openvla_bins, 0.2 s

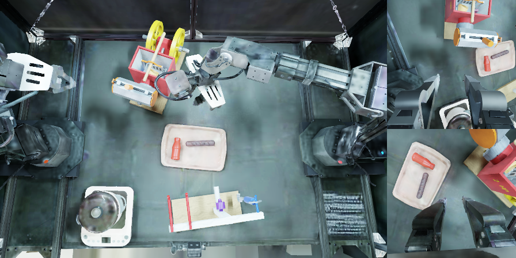R -2 -91 709, -38 34 86, -42 -89 17, 27. L -288 -103 540, 25 9 96, 94 21 -27, 33. Camera 850, 4 -22 -97

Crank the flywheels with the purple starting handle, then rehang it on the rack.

134 144 130 102 135 138 111 128 128 128 128 128 128 139
